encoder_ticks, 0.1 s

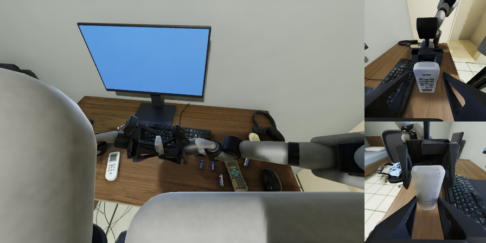R joints -34 36 -75 -101 29 -9 -23, 370 138 121, 1 96 -27, 100 -1 1, 44. L joints -51 67 -90 -85 55 -49 -56, 372 155 162, 1 -97 -25, -100 -1 -1, 73. Torso joints 608. Base. Camera 63 61 597, 70 1 -72, 0 -100 -1
1660,2454,1193,903,2375,1945,1787,44,1464,2809,1019,1078,2674,1488,1407,73,608,0,0,2048

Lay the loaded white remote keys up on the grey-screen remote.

1660,2454,1193,902,2376,1945,1787,33,1464,2807,1018,1078,2672,1491,1407,74,608,0,0,2048
